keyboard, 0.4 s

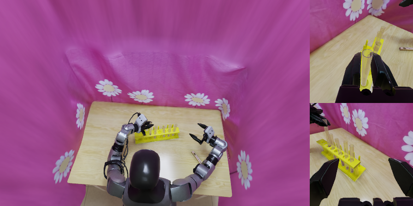R 255 979 437, -74 19 65, 66 2 75, 82. L -8 982 474, 82 40 41, 49 -10 -87, 14. Camera 1172, 1 84 54, 100 -1 0

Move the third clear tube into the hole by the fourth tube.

L> d1 r75 w2 i3 e2 x14
